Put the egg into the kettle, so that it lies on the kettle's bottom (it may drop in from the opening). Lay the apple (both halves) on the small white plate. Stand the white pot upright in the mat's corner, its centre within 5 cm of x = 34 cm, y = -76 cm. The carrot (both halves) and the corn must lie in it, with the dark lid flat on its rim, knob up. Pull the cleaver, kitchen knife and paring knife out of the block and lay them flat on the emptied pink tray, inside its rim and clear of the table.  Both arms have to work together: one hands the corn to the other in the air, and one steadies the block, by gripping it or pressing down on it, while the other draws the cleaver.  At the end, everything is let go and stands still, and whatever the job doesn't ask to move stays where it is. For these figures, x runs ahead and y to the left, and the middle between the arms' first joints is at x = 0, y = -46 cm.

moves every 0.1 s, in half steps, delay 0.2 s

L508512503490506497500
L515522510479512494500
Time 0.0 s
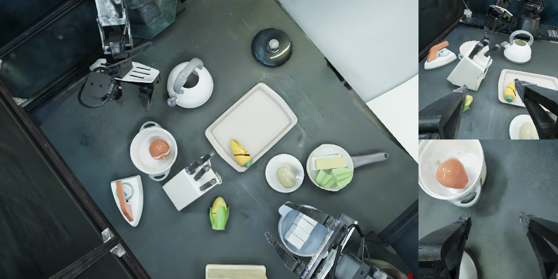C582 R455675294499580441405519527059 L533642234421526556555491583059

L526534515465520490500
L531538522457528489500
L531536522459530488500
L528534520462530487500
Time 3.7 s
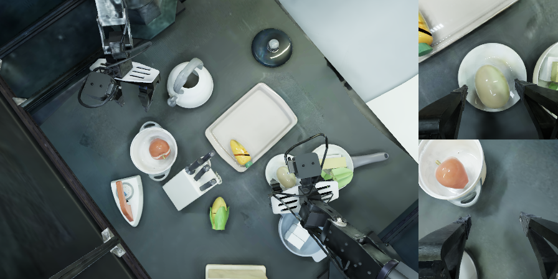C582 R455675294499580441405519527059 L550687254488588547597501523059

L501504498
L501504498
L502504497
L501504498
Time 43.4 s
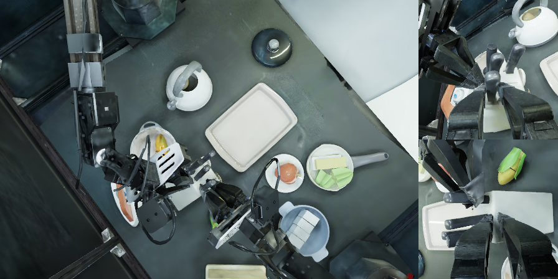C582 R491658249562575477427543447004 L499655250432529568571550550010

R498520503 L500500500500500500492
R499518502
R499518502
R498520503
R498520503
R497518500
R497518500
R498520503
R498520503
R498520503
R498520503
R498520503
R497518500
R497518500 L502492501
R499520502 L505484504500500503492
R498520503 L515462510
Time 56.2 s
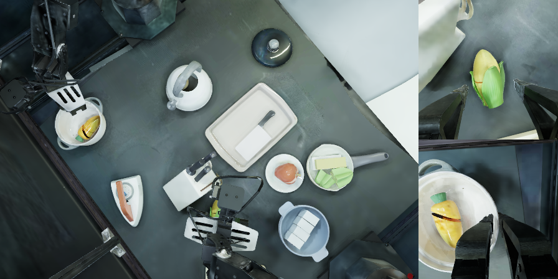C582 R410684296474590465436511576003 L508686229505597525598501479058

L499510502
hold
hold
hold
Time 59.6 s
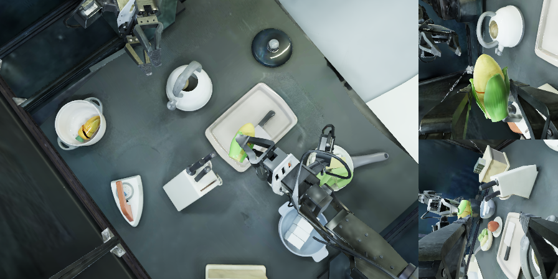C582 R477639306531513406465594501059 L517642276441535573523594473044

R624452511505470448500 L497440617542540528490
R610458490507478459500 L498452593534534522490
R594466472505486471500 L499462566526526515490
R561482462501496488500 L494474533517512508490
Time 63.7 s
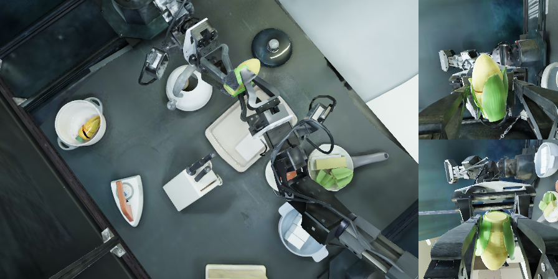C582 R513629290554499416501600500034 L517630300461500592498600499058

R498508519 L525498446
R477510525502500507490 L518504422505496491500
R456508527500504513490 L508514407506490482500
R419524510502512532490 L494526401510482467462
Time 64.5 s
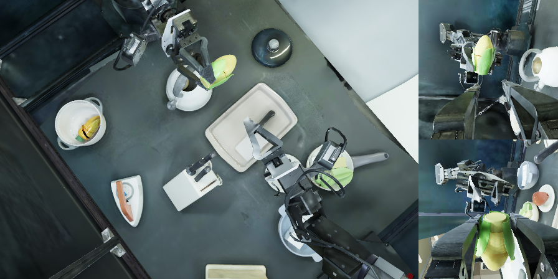C582 R495633293545513412477597503033 L519635276450503587523597510022

R388550480523520559490 L474548411514472450500
R395538478524518557490 L477550410514472450500
R396530477527516557490 L477550410511472450500
R399528479531514555490 L475552412511474450500
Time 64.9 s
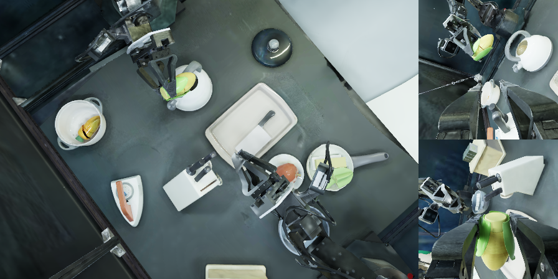C582 R476643291524538411444581519033 L514641261438511578549583527021

R401530480535514553490 L477554413511474450500
R404530480539514551490 L469550442507480462500
R404528480541514548490 L464548471504484472500
R404528480544512545490 L466536501500494484500
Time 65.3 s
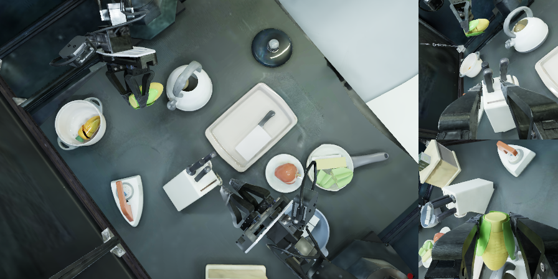C582 R459650288501560420423552538033 L509648247431523569565563543021

R404528480544512545490 L470526515499498492500
R405528481547512544490 L482518514
R405528481548510543490 L491512508
R405528481549510541490 L499510507
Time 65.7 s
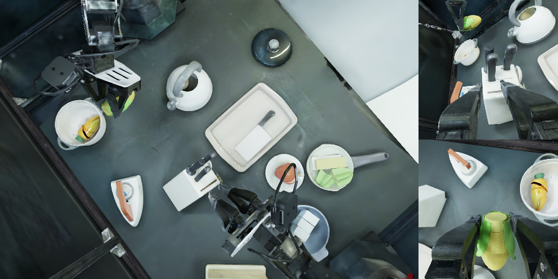C582 R443656286477577440416516552033 L504652247431527567567557547021

R405528481549510538490 L502510507
R408526484550512540490 L502510507
R409524487550512540490 L502510507
R419532487541510532490 L502506504
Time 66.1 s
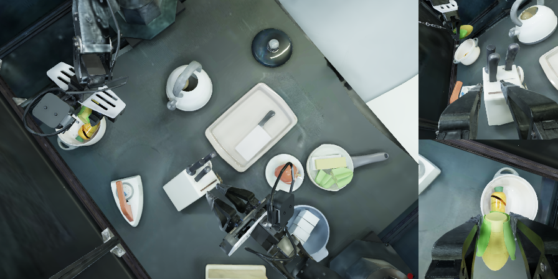C582 R427662284455583467419478555033 L503653247431527567567557547021

R427538489531508525490 L502504504
R448536492516506515490
R467534494507504508490
R482516494
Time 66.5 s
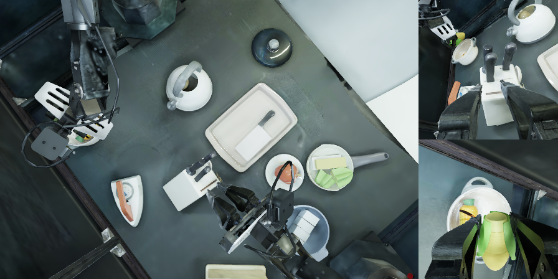C582 R416669282441579487427453549033 L503653248431528567568558546021

R488504496
R493498499
R493496499
R493496499
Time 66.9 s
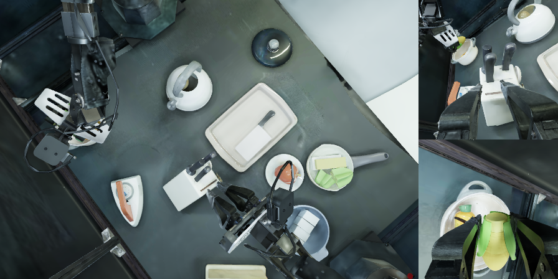C582 R414672282440579487427452548033 L503653248431528567568558546021

R493496499
R496496499
R497496498
R500496497
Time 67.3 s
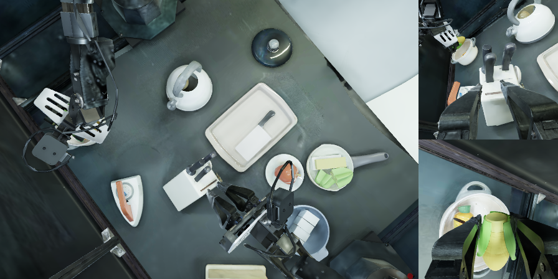C582 R414672282440579488428452550033 L504653248431528567568558545021

hold
hold
hold
hold
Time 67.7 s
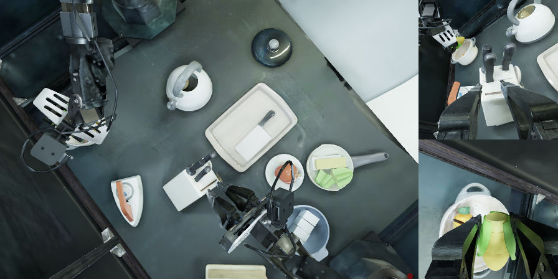C582 R413671281439579488428453551032 L504653248431528567568558545021

R492518504500506500490 L491504508
R485536506497514500490 L481508518
R482544506499512502490 L473508525
R483546505500506500490 L472508526
R491532505 L473506525
R497520510 L477508523
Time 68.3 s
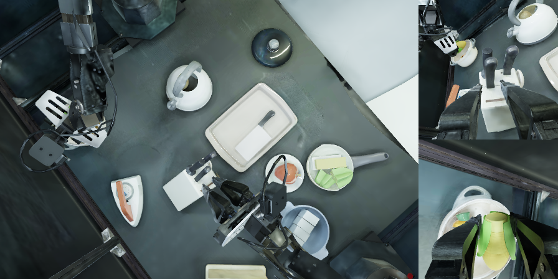C582 R411677281438578490432454557032 L500655252432528567568558545021

R501510511 L484504513
R503510510 L492500504
R503510510 L496498499
R503508510
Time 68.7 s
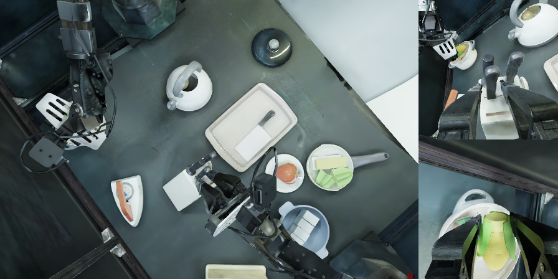C582 R410678281438578490432454557032 L497656255432528567568558545021

R503506510
R502502504
R502502504
hold
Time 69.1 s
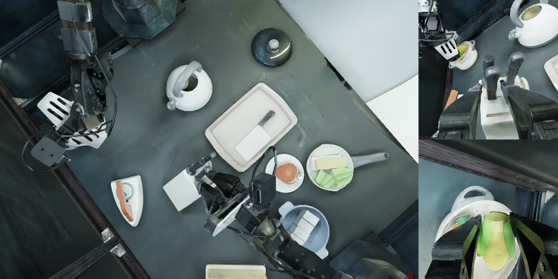C582 R410679282439578491432453556032 L497656255432528567568558545021

hold
hold
hold
R501500498500500500514 L498498499500500500479
R500500500500500500507 L498498499500500500479
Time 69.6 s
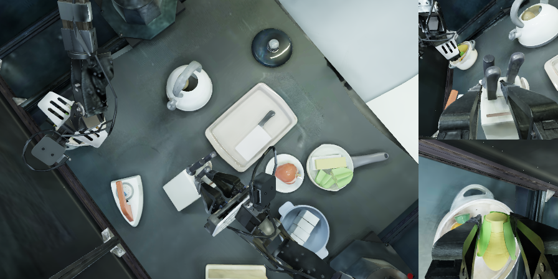C582 R410679282439578491432453556032 L497656255432528567568558545021

L500500500500500500489
L500500500500500500489
R505492497 L502490501502500501489
R513484493497498500500 L503480502502500504490
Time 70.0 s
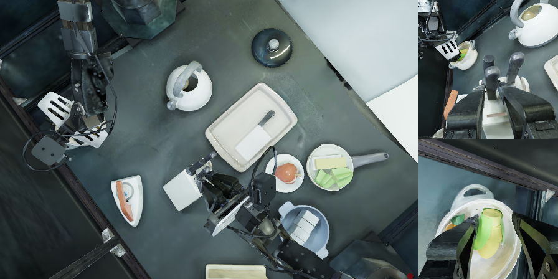C582 R410679282439578491432453556039 L497656255432528567568558545012

R520458488 L515462510
R525434481492496501500 L525446517
R525424504488492493500 L537434524
R522424530483488486500 L543428529
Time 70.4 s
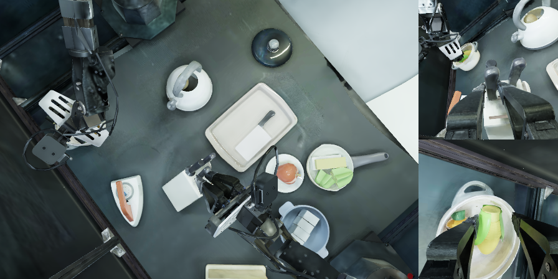C582 R412676282439579491432453556039 L498651256431527567567559546012

R526430551475480477500 L545424530
R526436561468476470500 L544424532
R524442557465478470500 L544450522483502499490
R523450551467480471500 L544476515463502499490
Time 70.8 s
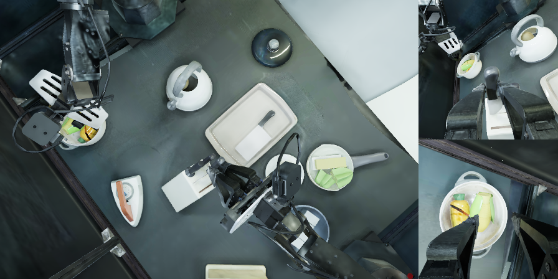C582 R418663290451583474420469552039 L505639260431527567567559545012

R523460541471482475500 L548494510447508499490
R520462536475484477500 L550502511442512500490
R518470529481488480500 L549510516440514496490
R514476524482492481500 L548514520442516493490
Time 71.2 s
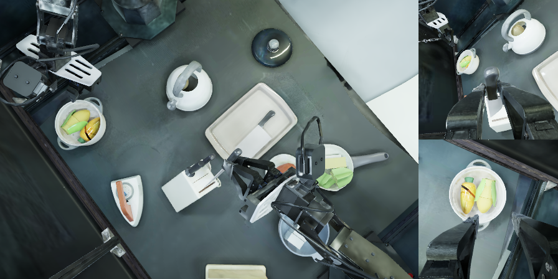C582 R422655299468583454411490544039 L513636261433545559567570524012

R510488510489496489500 L546526526442518490490
R503498502495500493500 L542538531442520487490
R501502496 L541550538443522485490
R501504496 L542556541441524484490
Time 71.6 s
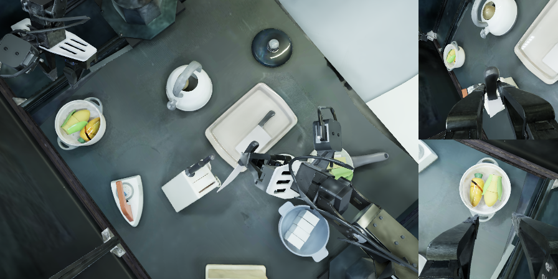C582 R423651302476581447409500542039 L521640265441567545572569491012

R498504496 L539562544442524483490
R498504496 L538566548442524483490
R498502496 L535572553442524483490
R497502498 L532574556442524483490
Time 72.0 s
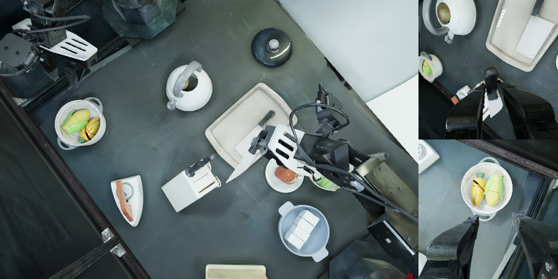C582 R424651302476581447409501541039 L527650272453585525574553459012

L529580564444522481490
L525584568444522481490
L522594576446522481490
L516600579451522482490
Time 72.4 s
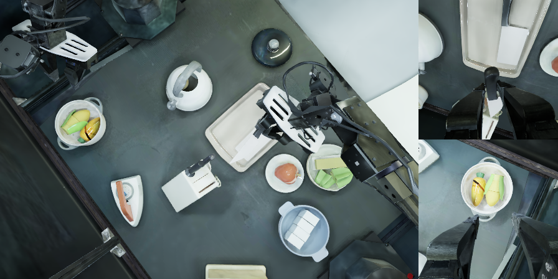C582 R423652302477582447409501541039 L531664282466594500571526435012

L513590561463518486490
L509578543475512490490
L506558525488506496490
L506546512494504498490
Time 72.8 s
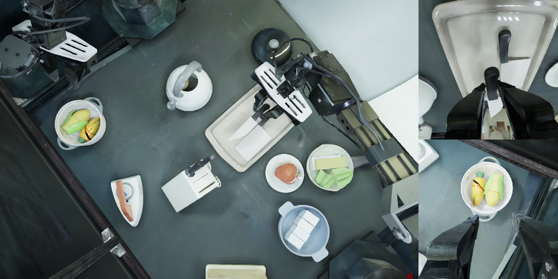C582 R423652302477582447409501541039 L533681294474594479565502424012

L505532507
L505522507
L505510504
L506502502
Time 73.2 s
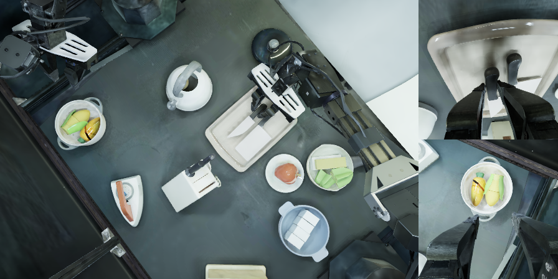C582 R423652302477582447409501541039 L533689295475594477564499423012

L506498499
L507498498
L507498498
L506496499
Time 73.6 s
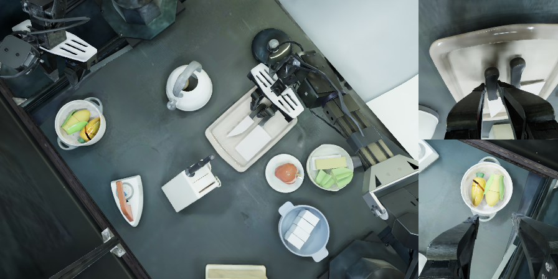C582 R423652302476582447409501541039 L533690295475594478564499423012

L503496500
L502494501
L498496499
hold
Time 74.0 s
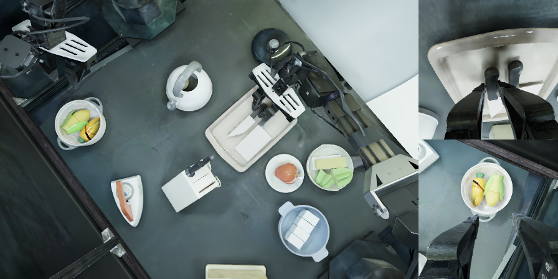C582 R423652302476581447409501541039 L534690295474594477564499423012

hold
L499496502
L499496502
L499496502
hold
L499496502
R525500507502490501500 L499496502502500501514
R552500515503480502500 L500498500502500501507
R595504532509464502500 L499484507504500501500
R625510545513452503500 L498470516506500502500
R640514552515444504500 L502458504509498502500
R645516556515444504500 L508450493509496502500
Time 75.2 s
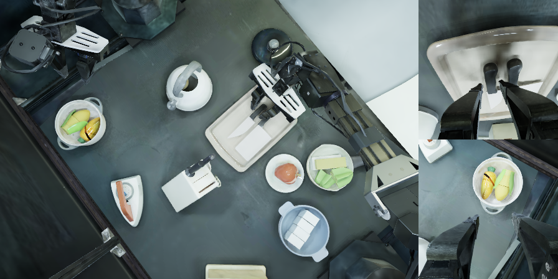C582 R436650305484582445403498526039 L534688296474594478564500423019

R642520559515446504500 L496442463526490505500
R637522559515446504500 L483440438543484511500
R632526559515446507500 L468442424556478513500
R631530557515446507500 L459450417560474514500
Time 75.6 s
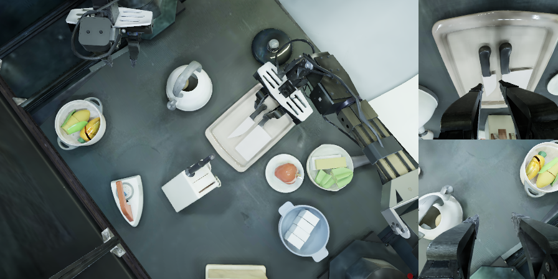C582 R461650313501585447400496492039 L535678291471595490566513426019

R632532559514444508500 L460460422560474514500
R632534556514444508500 L466468430558476513500
R633534554513446510500 L470474435560476511500
R633530551509448507500 L470480438558474510500
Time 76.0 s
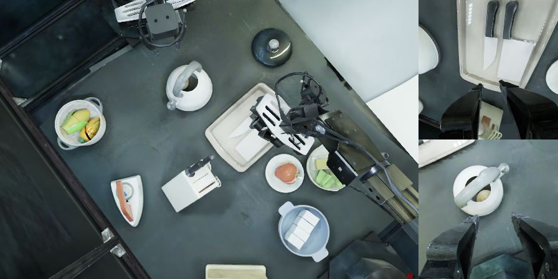C582 R485654323515589457409495460039 L528668278462590521574543448019

R634532550509446505500 L470482441558474510500
R634532550509448505500 L473486441559474509500
R634536550509448505500 L473486441559474509500
R634538553509446505500 L472484439559472509500
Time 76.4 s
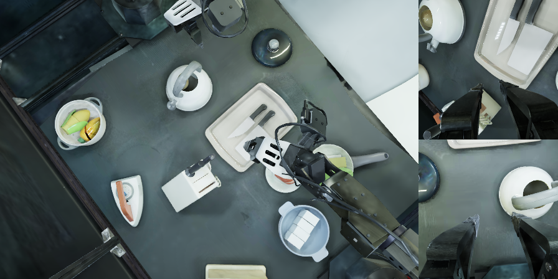C582 R508660331523592469426496433039 L524662268451574545575563479019

R633542554510448503500 L472484439558472507500
R632542553510450503500 L470486438559472506500
R606550540508462503500 L466488443559474506500
R582554529504472501500 L464490446558476507500
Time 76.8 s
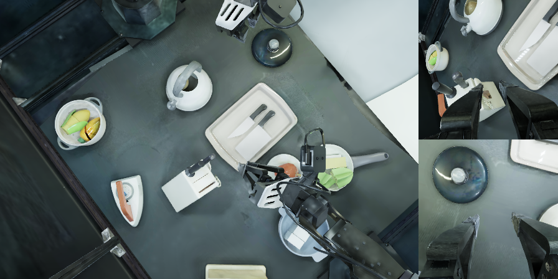C582 R531667339528594483451499413039 L519656257438550560571568516019

R549548516503486500500 L451508482540484504500
R528538507501494498500 L439532513524490499500
R513520506 L445540528511494496500
R507506508 L452532528505496497500
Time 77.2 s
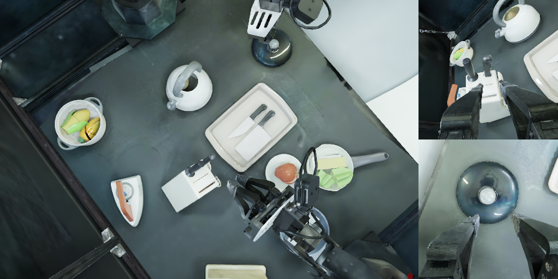C582 R541676341529595488460500408039 L512654253430530565565564541019

R501500508 L471526518
R501498506 L485522509
R502498507 L493520505
R501498508 L495520503
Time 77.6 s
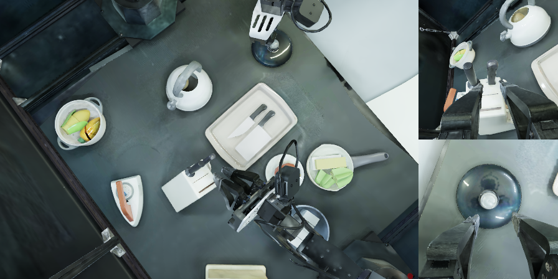C582 R542677341529595488461500408039 L506655256429529564565562544019

R501498506 L495518503
R502498504 L496514502
L498508503
L499504502
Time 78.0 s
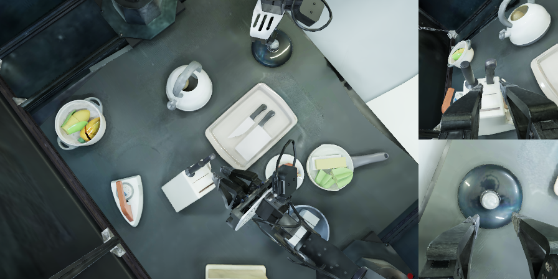C582 R542677342529595488461500408039 L506657257429530564565562544019

hold
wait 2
R506516499 L481508508
R511534499 L464514517
R514548498 L461516527
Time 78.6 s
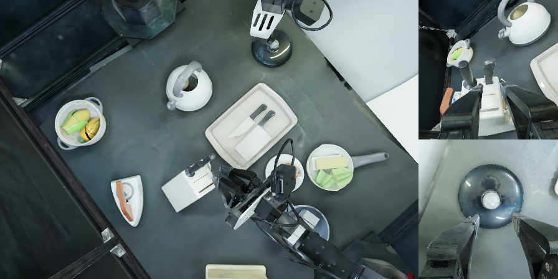C582 R543677342530595488462501408039 L505658257429530564566562544019

R511552499 L464512530502502501500
R510548497 L478508518
R507546498 L491502508
R501532498
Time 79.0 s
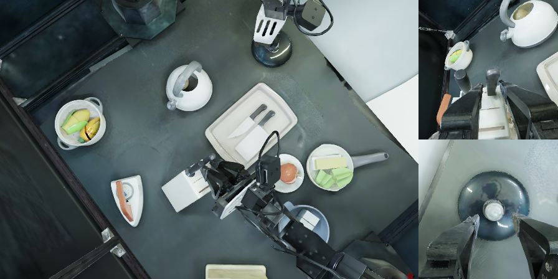C582 R546684341530595488463501407039 L499661262430530565566562543019

R498518499
R494510501
R494510501
R494508501
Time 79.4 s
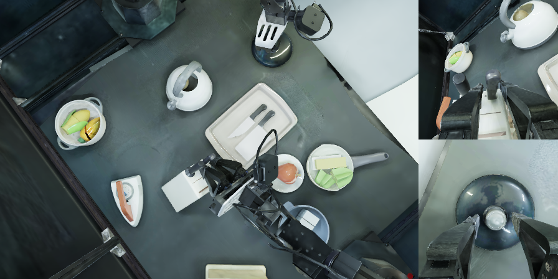C582 R547687341530595488463501407039 L499661262430529565566562543019

R494508501
R494506501
R494506501
R497504500
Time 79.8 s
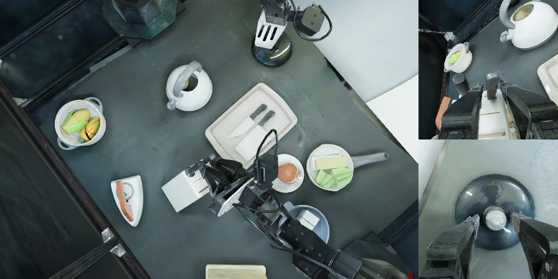C582 R547687341530595488462501408039 L499661262430529565566562543019

hold
hold
hold
hold
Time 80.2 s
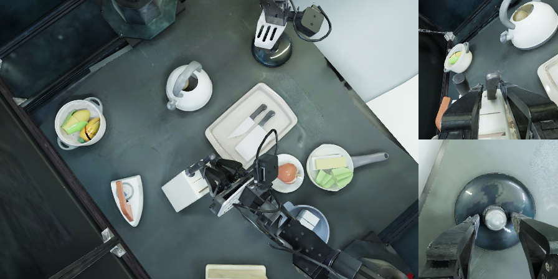C582 R546688341529595488462501408039 L499661262430529565566562543019

hold
R500500500500498500461 L500498503500500500482
R500500500500498500461 L500500503500500500482
R498500499500498500475 L500500500500500500489
R501500498500500500475 L500500500500500500490
R504490498500500497475 L502490504500500500490
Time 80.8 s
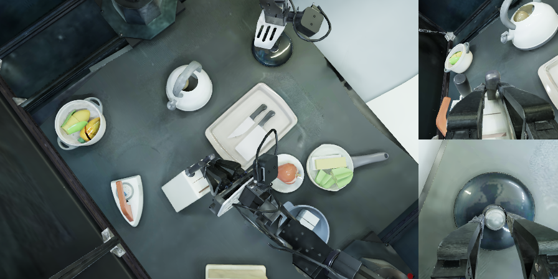C582 R546688341529595488462500407026 L498661263430529565566562543012

R507480498 L508482506502500501490
R489464501500502500490 L517462514
R472448506500504500490 L527448521
R429442513500514497490 L536436526
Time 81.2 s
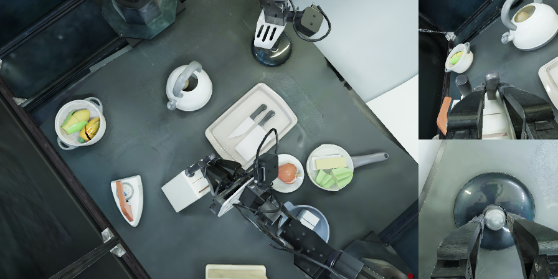C582 R545687342528595489462500407026 L499658263429529565565561544011

R387448520500524497490 L542430528
R362460523498528499490 L543426529
R355468523498528499490 L543426529
R350474519500528500490 L538436533490508497490
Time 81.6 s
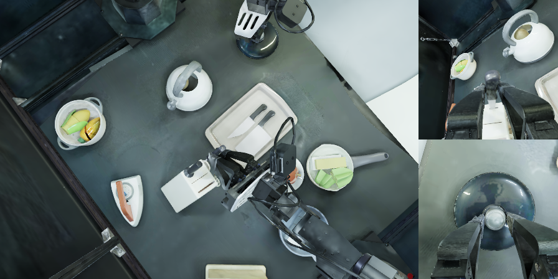C582 R529678345528595486451501413026 L506646267429528565565562544011

R348474512500532500490 L534448537482514494490
R344476497499536502490 L538484548466522491490
R346478485499538502490 L547510557455530492490
R363482473500536503490 L548532558447534493490
